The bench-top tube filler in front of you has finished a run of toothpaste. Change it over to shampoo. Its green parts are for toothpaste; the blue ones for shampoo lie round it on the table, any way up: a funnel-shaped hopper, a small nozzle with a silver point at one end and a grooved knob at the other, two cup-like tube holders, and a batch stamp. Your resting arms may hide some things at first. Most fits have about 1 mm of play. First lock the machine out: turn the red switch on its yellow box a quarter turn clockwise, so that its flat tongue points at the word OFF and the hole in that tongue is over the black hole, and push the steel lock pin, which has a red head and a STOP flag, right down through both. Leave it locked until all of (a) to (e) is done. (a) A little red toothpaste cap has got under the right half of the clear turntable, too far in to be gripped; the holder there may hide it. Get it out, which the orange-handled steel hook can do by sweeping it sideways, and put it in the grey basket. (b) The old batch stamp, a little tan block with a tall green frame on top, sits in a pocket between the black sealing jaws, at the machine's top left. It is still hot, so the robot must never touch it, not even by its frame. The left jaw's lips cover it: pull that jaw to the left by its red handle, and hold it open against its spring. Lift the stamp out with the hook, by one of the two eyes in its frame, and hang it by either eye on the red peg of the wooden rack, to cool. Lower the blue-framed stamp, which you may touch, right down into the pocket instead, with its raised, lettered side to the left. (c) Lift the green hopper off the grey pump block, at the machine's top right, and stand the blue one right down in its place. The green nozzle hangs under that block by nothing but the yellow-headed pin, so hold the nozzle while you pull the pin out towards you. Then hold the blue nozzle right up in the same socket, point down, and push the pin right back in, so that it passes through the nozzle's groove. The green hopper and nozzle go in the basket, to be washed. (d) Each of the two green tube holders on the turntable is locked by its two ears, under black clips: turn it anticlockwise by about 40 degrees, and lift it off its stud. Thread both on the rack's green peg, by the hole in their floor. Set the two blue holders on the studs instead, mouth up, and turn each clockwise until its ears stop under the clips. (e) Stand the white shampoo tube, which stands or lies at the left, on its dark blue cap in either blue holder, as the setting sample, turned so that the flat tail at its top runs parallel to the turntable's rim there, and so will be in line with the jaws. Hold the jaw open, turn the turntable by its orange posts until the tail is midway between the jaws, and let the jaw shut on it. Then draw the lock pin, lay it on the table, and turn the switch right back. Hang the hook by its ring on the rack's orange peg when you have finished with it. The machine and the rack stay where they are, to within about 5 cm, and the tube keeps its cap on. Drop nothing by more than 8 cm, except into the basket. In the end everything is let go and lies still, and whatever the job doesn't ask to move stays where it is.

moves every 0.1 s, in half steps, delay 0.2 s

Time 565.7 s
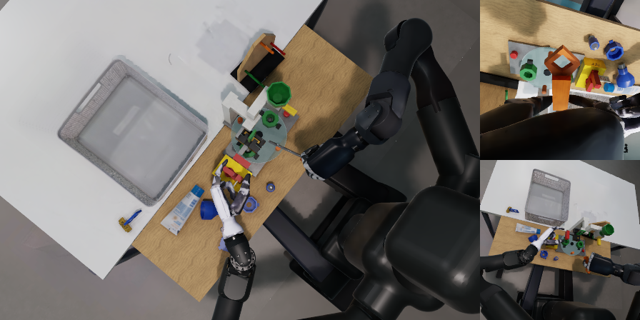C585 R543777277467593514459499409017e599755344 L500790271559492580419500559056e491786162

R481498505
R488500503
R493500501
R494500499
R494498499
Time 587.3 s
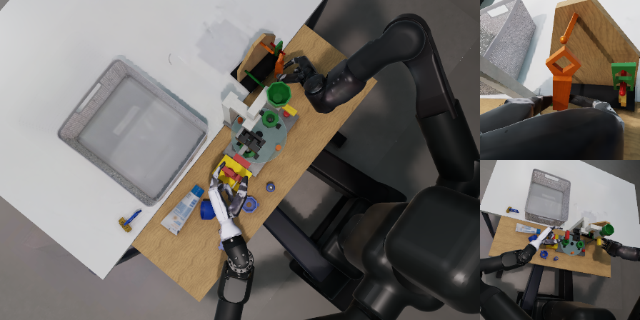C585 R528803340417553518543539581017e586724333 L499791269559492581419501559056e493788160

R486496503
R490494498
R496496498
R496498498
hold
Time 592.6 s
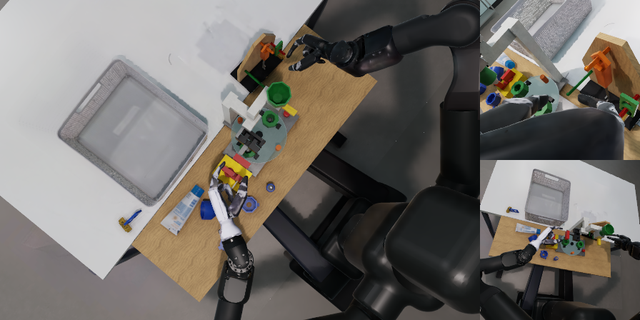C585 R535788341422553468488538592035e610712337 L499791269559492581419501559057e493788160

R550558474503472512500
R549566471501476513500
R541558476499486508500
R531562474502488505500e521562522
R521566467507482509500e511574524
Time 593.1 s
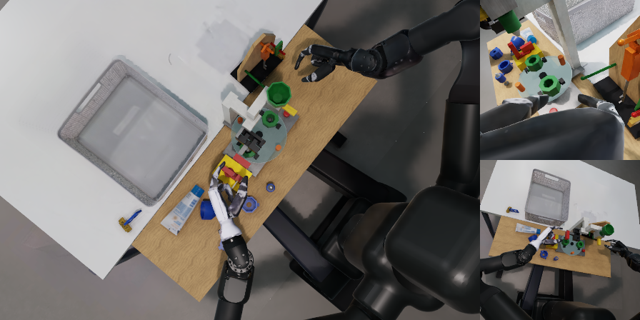C585 R545799335426546452461529588035e619722342 L499791269559492581419501559057e493788160

R524572465502484510500
R514580467507488505500
R496580463513488506500
R488576458511486505500e467586510
R494556469504490502500e491568507
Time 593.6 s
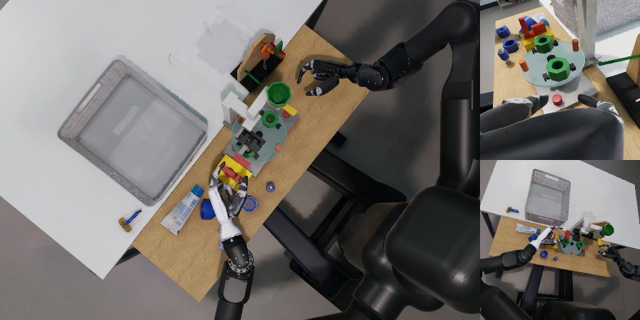C585 R545812329428544447446513583035e619737346 L499791269559492581419501559057e493788160

R495546481504496500500
R490542487511496500500
R485536480509494499500
R486530481507494499500
R487522486506496501500e496536498
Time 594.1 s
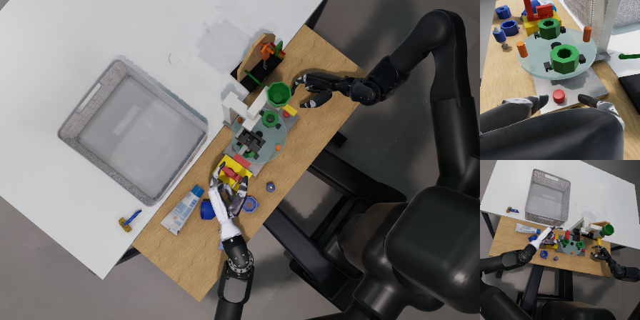C585 R543822323430547446441505581035e614749347 L499791269559492581419501559057e493788160

R490518489506496501500e503534499
R494520493
R496520494504500500500
R492516494506498501500
R491516492
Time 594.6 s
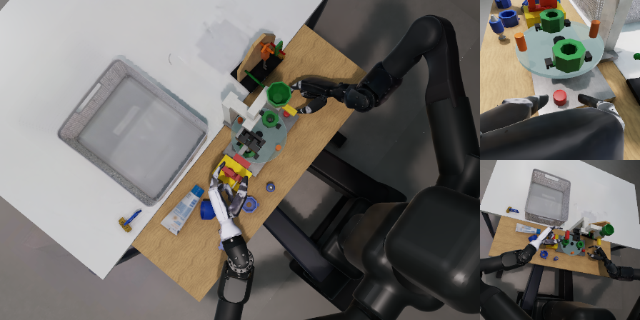C585 R540825321431549446439501579035e611755347 L499791269559492581419501559057e493788160

R493510495e503518499
R497504497e508514501
R502504501
R504504502
hold
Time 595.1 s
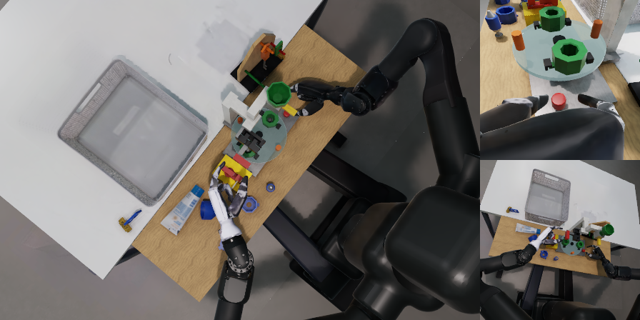C585 R539827320432549446438500579035e610758346 L499791269559492581419501559057e493788160

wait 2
R495512496
R492526492501500503500
R485532485
R481534479498500499500
R484520482e494532493
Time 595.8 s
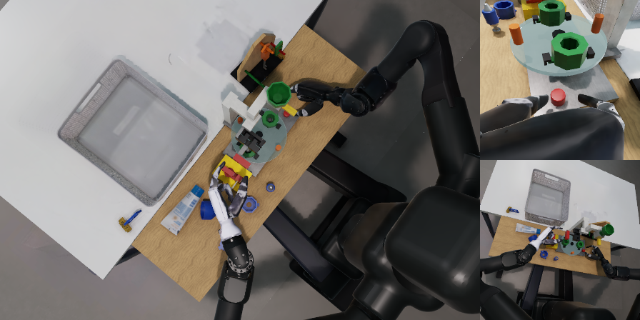C585 R538831320431550447438498579035e610761346 L499791269559492581419501559057e493788160

R493508491e505520498
R501506498498502499462
R504504502501502498462
R502502501501500498486
R500502500500500500486
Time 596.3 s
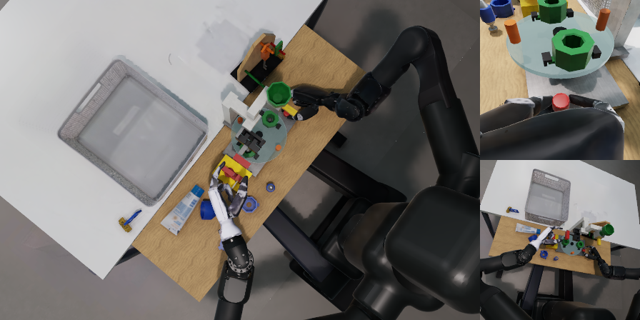C585 R536833317431549447438499579017e609765345 L499791269559492581419501559057e493788160

R500500500500500500486
R500484500
R499466502
R499458502
R497452503e519476506
R497468503e515488505
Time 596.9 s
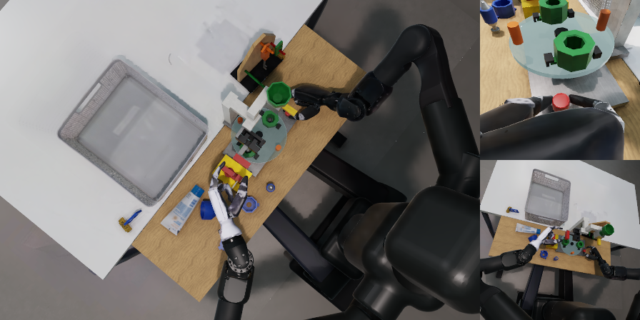C585 R537830317432550447438500579018e610763345 L499791269559492581419501559057e493788160

R500488504
hold
hold
hold
R490462522498504514490
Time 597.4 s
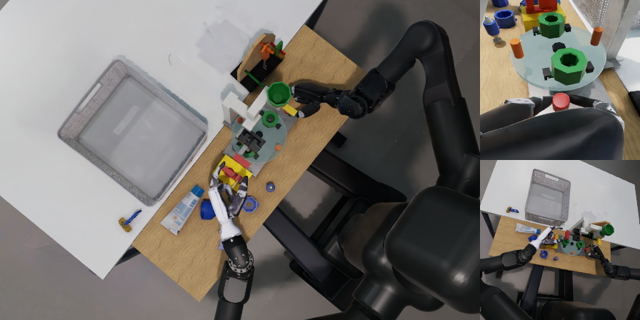C585 R536825318431549447438498579018e613760346 L499791269559492581419501559057e493788160

R478422545496508529490
R470400559498512534490
R469396561500512530490e545478506
R464394554500510526490e535478504
R464398552499510522490
R460402542499508513490
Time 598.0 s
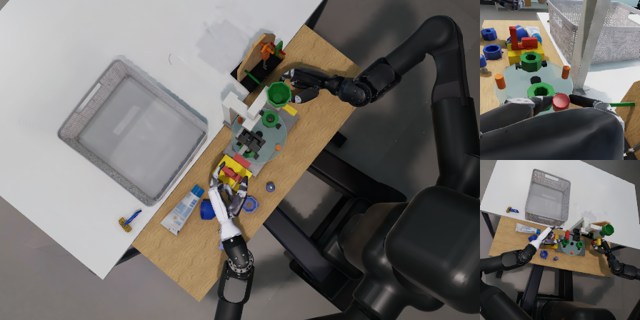C585 R528803328418529450445487583018e618755347 L499791269559492581419501559057e493788160

R448394534500506511490
R436386518502502505490
R427386508502500501490
R419384491502498496490
R414388478501498494490
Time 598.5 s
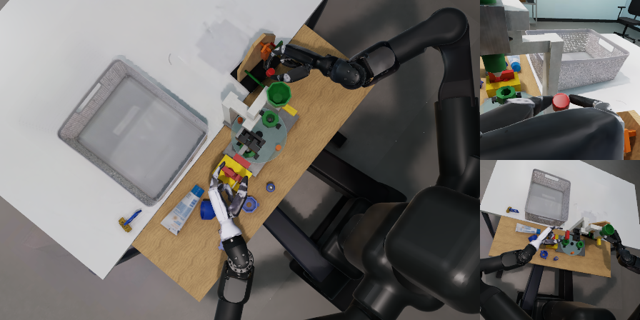C585 R518783335415527454451490586018e615744346 L499791269559492581419501559057e493788160

R409392463501496494490
R408396451501498494490
R406408440498500495490e405418448
R404414430497500497490e401418436
R415428430503500499490
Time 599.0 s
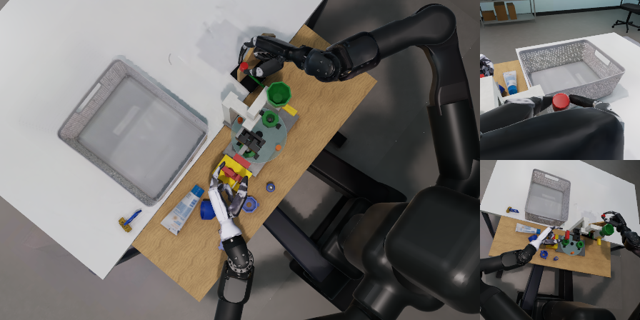C585 R499763329417533455452501588018e599729340 L499791269559492581419501559057e493788160

R426442433501500503490
R436462437497502501490
R438476441497504501490e436468442
R440482437498504504490e437470438
R438474432499502508490
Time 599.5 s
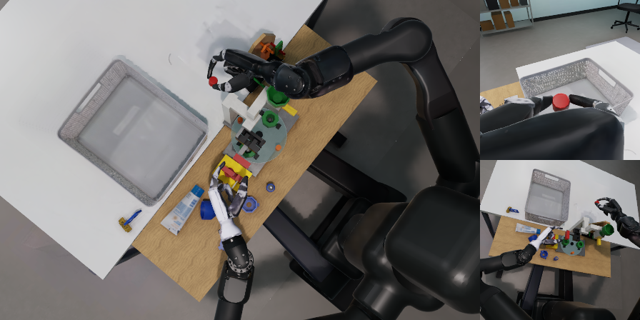C585 R483753317416533457456505590018e582719328 L499791269559492581419501559057e493788160

R457480449499500506490
R460498452499502508490
R452508449495506511490e450498448
R445516435493506510490e443502436
R464510452
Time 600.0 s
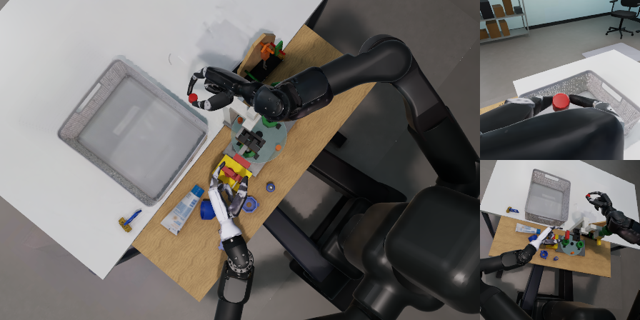C585 R472750306412525460460506592018e571717318 L499791269559492581419501559057e493788160

R467514451501500509490
R461526455498504514490
R454540441496504514490e447536447
R470538454498502506490e463520456
R474542458501500507490
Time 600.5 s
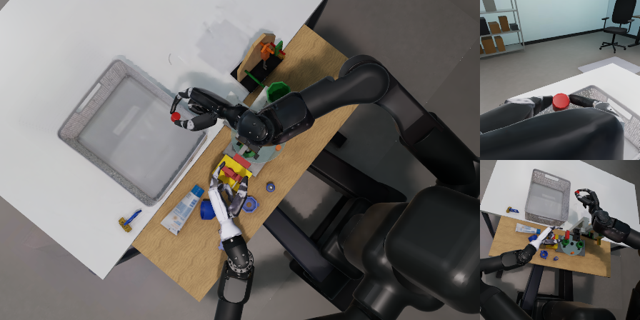C585 R463754296408515463463504593018e561721308 L499791269559492581419501559057e493788160

R470546463499502513490
R470562459499502513490
R478554464499500506490
R485546470498500506490
R486536477499502508490
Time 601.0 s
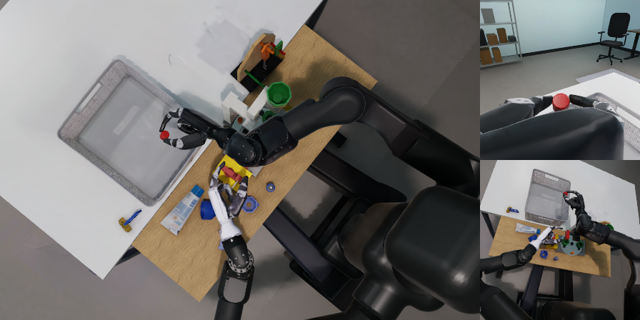C585 R457764288407508464464502593018e553730301 L499791269559492581419501559057e493788160

R487534479499500506490e482530475
R490534478500500504490
R490524483
R494520484500500504490
R494516489
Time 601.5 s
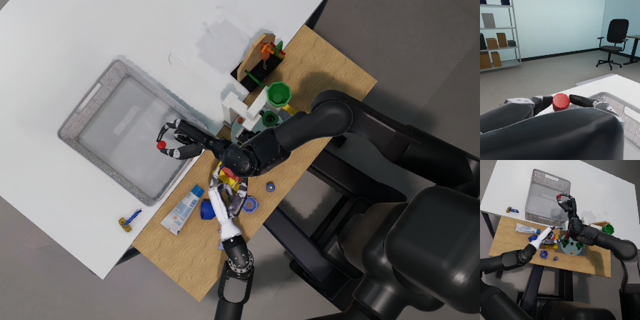C585 R454771284406503465465501594018e550737296 L499791269559492581419501559057e493788160

R493516491500500504490
R493514491
R494514489
R498508490
R499502493e499514502
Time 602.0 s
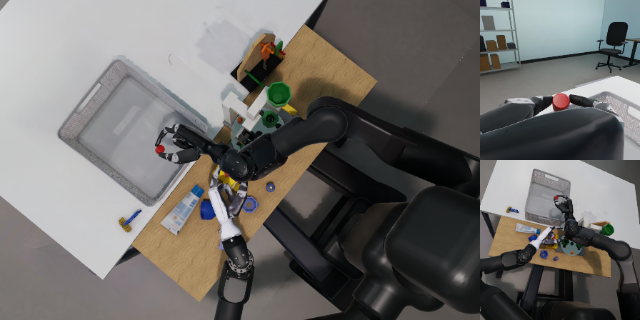C585 R453774282406501466466500594018e548741294 L499791269559492581419501559057e493788160

R499500497500500504540e499512502
R499504502497502501540
R499502502500500500534
R500500500500500500513
R500500500499500502507
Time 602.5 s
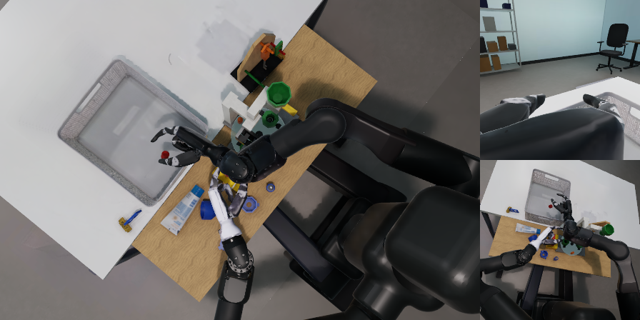C585 R452774282406500465465500594052e548742294 L499791269559492581419501559057e493788160

hold
hold
hold
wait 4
R507456520488498493490
R513410540473494486490
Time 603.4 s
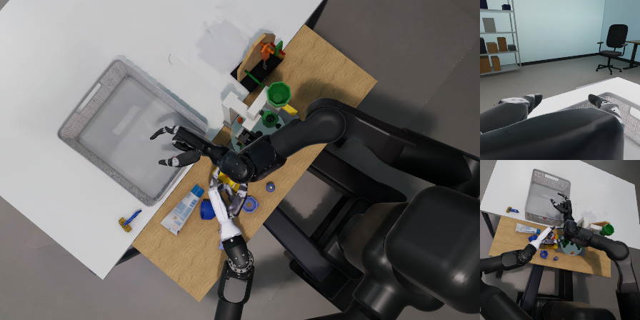C585 R452774282406499465465500594055e550740296 L499791269559492581419501559057e493788160

R526378572471496492495
R535370591473498497500
R543406586479498498500
R545430578487498501500
R546450570487498501500
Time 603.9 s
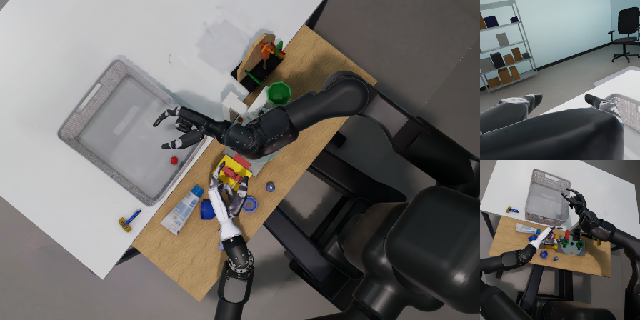C585 R458755293409500459460524589050e558728308 L499791269559492581419501559057e493788160

R533468549489498500500e543490547
R537476551493498501500e544500549
R545484552492496503500
R555490565492496503500
R542490555495500502500
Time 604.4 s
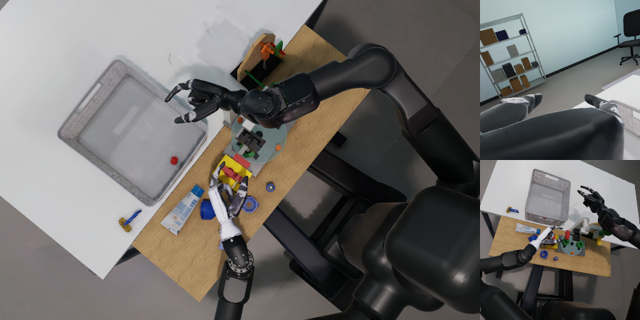C585 R467748303411495455456531584050e570723321 L499791269559492581419501559057e493788160

R545494552496498505500
R554498547497494507500
R563502560497496507500
R547500553498500506500
R549504547499498508500
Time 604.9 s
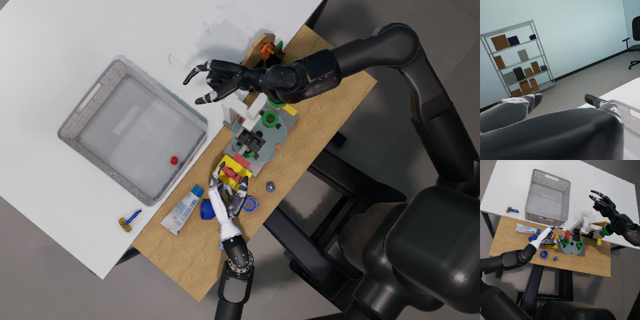C585 R479746314414490450450530581050e583725331 L499791269559492581419501559057e493788160

R558508542502494512500
R569516552502496512500
R552514546499500506500e558530532
R553516538501498509500e559534530
R562522533505494513500
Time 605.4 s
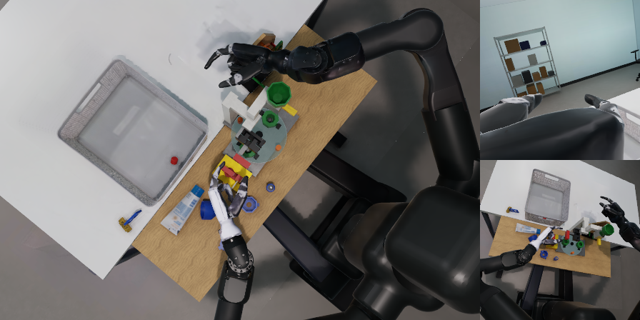C585 R491748323417483447444524579050e597729340 L499791269559492581419501559057e493788160

R572530540504494515500
R554526536501498507500
R555528530503496508500
R565526521508492517500e566552518
R573534527508494517500e575564517
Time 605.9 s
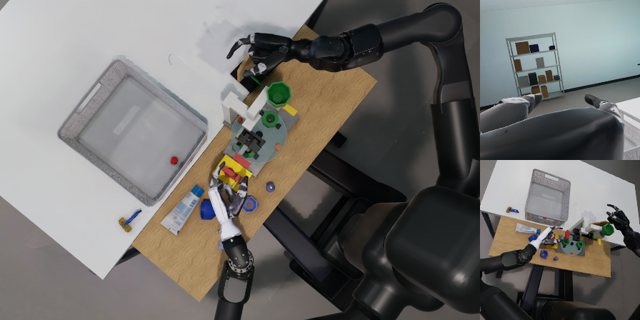C585 R503751328424476439436512576050e610736345 L499791269559492581419501559057e493788160

R555538528501498509500
R555542519503496508500
R565534506509492515500
R571536507510492517500e565562502
R568544494509490510500e564564499
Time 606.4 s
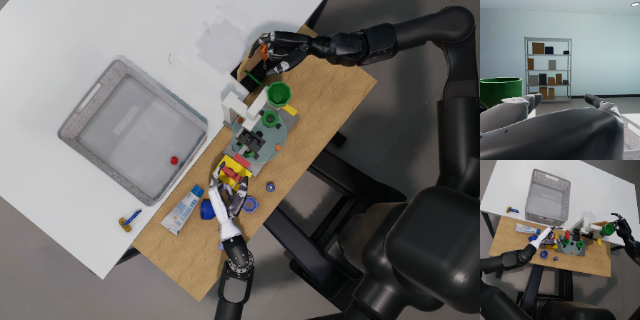C585 R517756330434471431429495570050e622747347 L499791269559492581419501559057e493788160

R558550481501490503500
R548544475500490500500
R537526479502492501500
R516512479498494495500e521528496
R501502478496496489500e514526497
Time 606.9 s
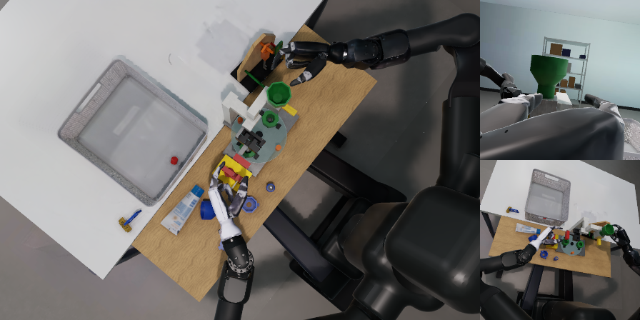C585 R530764325443471423423486563050e632756347 L499791269559492581419501559057e493788160

R497502477494496489500
R495504481494496489500
R494498484495498491500
R493496486497498492500e498512499
R494494484497498492500e498514499
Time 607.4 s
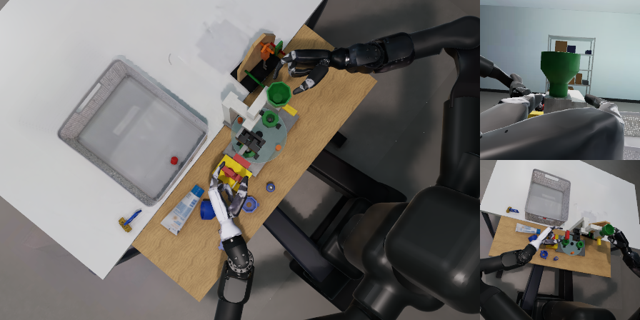C585 R529765321442473423421495561050e634758347 L499791269559492581419501559057e493788160

R495496482494498493500
R497504488496498494500
R498500495
hold
hold
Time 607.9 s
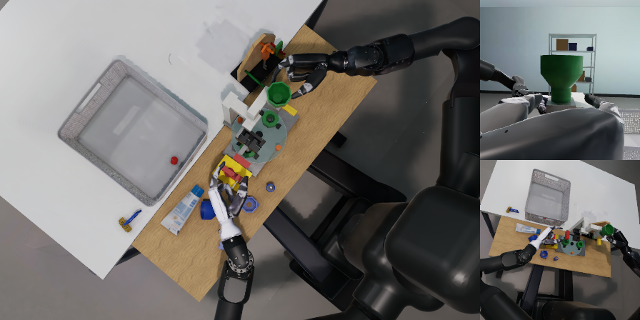C585 R528764318442474422420499560050e632759347 L499791269559492581419501559057e493788160

hold
R490500487
R481502474
R478500464
R476500464
R486498477
R495498487
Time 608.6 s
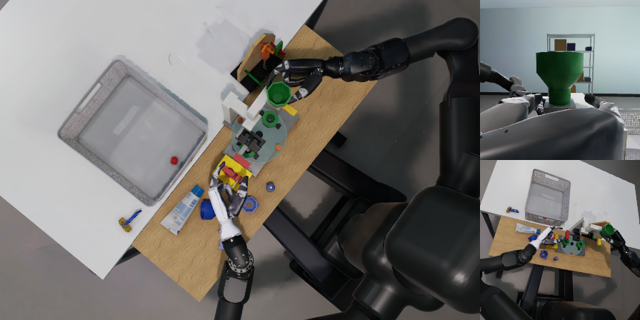C585 R525765314441474423420501561050e629761347 L499791269559492581419501559057e493788160

R499498497500500500460
R499500497500500500460
R499500497500500500479
R498498499500500500478
R500500500500500500478
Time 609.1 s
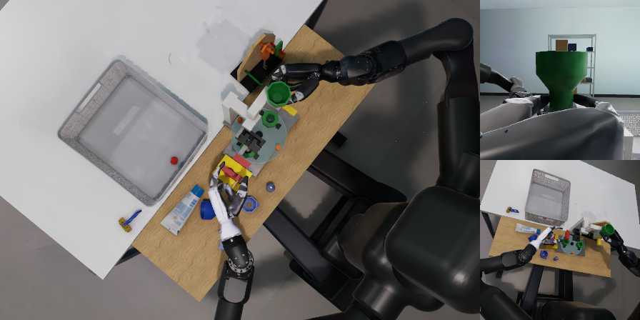C585 R524764312442473423420501560025e627761347 L499791269559492581419501559057e493788160

R500482500
R501466503
R501454503
R501446503
R502466501
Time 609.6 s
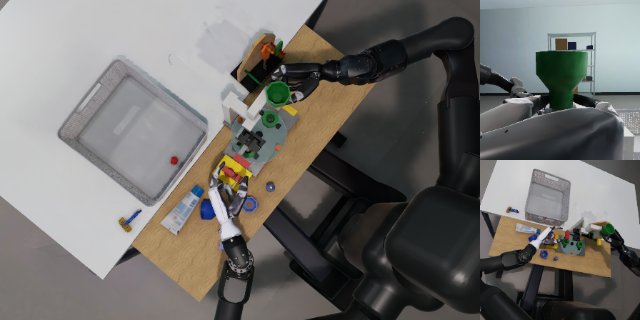C585 R524761312442474423420502560025e627760347 L499791269559492581419501559057e493788160

R501482503
R501494503
R500496504
R500496504
R500496504
R501496503
R501496503
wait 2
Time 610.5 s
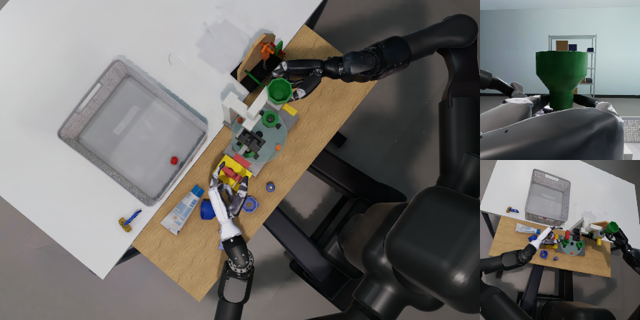C585 R524757312442474423420501560025e627756347 L499791269559492581419501559057e493788160

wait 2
R474498515508504492490
R448496530513506484490
R436486533516506483490
R432494512518498488490
R428508495519490491490
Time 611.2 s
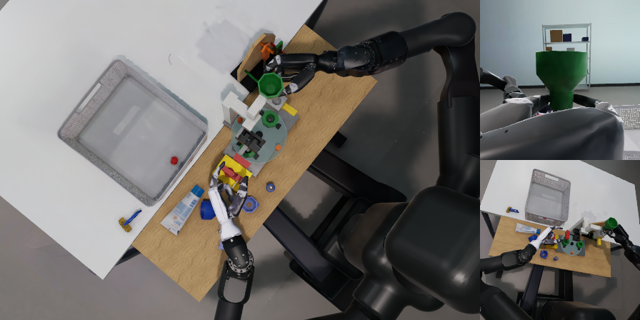C585 R517758318437485424423505563025e621753347 L499791269559492581419501559058e493788160

R425524487518488488490
R423522482514492487490e415468485
R423518477513494486490e413460480
R420510472514492488490
R447498477509494495490
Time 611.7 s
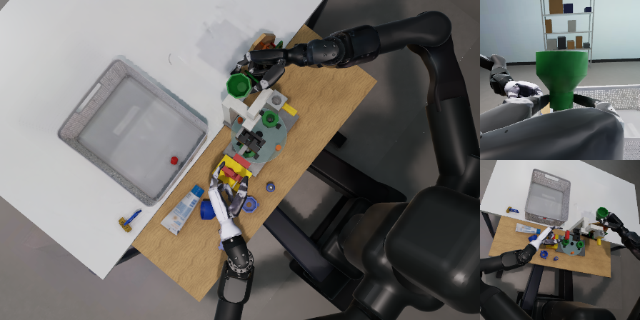C585 R500764318440504420421506560025e605748345 L499791269559492581419501559058e493788160

R447506477507498490490
R436516481510502482490e427458466
R423514477510504482490e413450454
R446496474509500493490
R446496473511498494490
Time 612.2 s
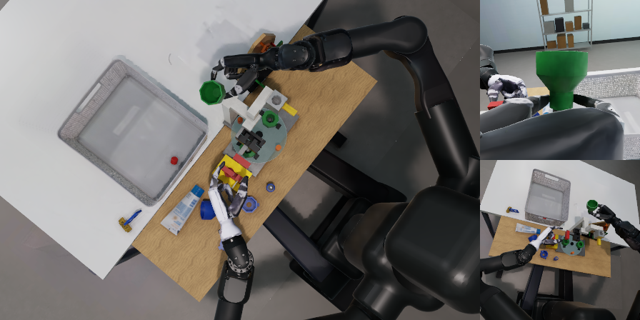C585 R486768316439516422423512563025e589742339 L499791269559492581419501559058e493788160

R439518480513502486490
R428528475516502483490e413472434
R450516470510498491490e438470447
R449512467517496496490
R442522473521496496490
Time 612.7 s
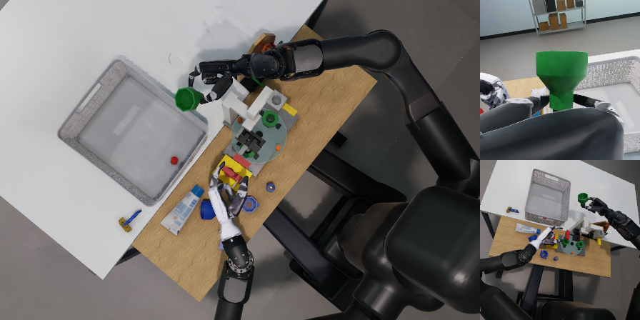C585 R473771312440529425426514565026e574737328 L499791269559492581419501559058e493788160

R439534469521496492490
R457532468514496493490
R465528470514496497490e457500449
R470528478514496497490e462500451
R472522479516494498490
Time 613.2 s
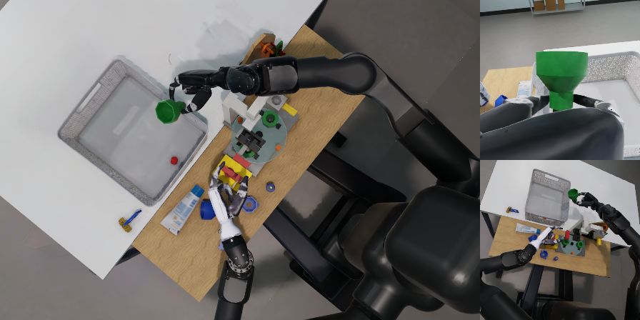C585 R462777309441540430426508566026e562737317 L499791269559492581419501559058e493788160

R475514476511494500490
R480516481509496499490
R486516487507496499490
R488518488507496499490
R489516491506498501490e483504473
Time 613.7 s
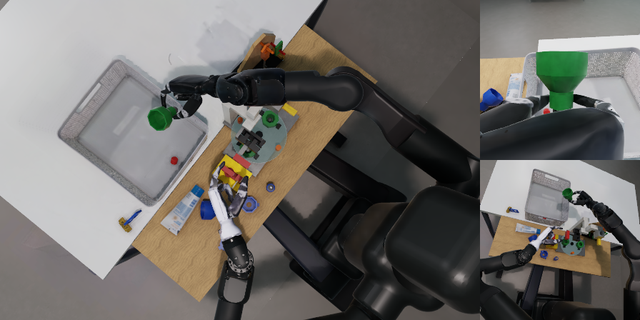C585 R457779306444547432424503565026e556738309 L499791269559492581419501559058e493788160

R490516489506498501490e483502473
R490516489510496498490
R490502489
R495500491
R497502497502498501539
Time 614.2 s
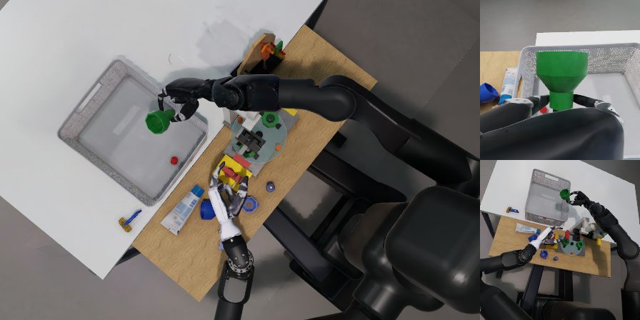C585 R455783305444550433424501564026e554739305 L499791269559492581419501559058e493788160

R499502497502500501539
R499502497502500501528
R501504498503498499506
hold
R501504498
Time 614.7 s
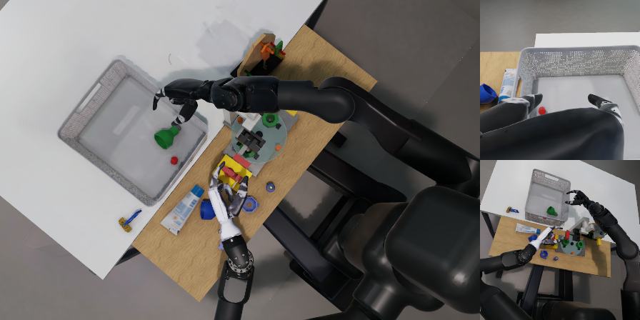C585 R455783305444550434423500564055e553740304 L499791269559492581419501559058e493788160

hold
hold
hold
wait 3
R526484500503490499478 L514514487500504489484
R552470501507478499478 L527526472501508478484
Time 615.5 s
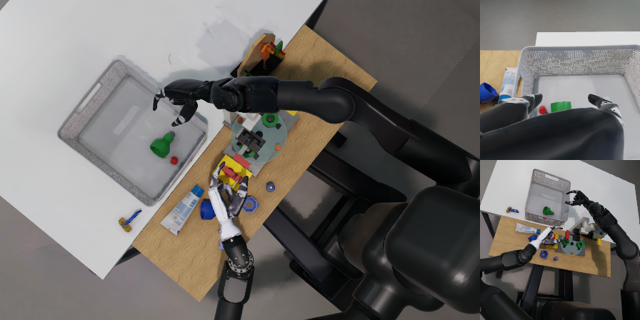C585 R455783305445550434423500564055e555738306 L499791269559492581419501559058e493788159

R558456512509478499490 L529532467500510476493
R560446522510480502500 L531530468498510475500
R564448512511478500500 L533528469498510473500e532528466
R561454509509478499500 L532524470500508474500e534532467
R560452508508478501500 L533520475503506473500
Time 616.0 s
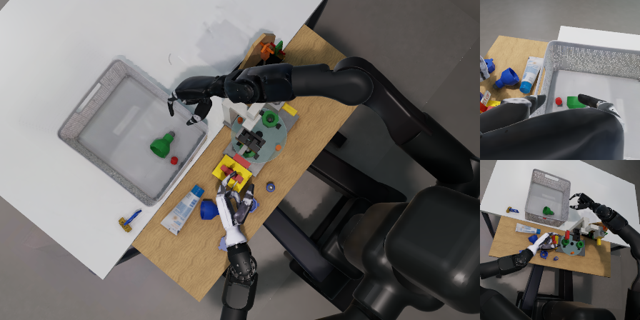C585 R468777303461557428411497546037e562727313 L506796263563480575426516566045e497791154

R564452508507478503500 L541516481503510473500
R561456509507478503500 L539510484505510474500
R563456510507478503500 L540506489505510474500e534536486
R566456509509478504500 L543506490505510474500e540542489
R562458507509480504500 L541502491507508475500
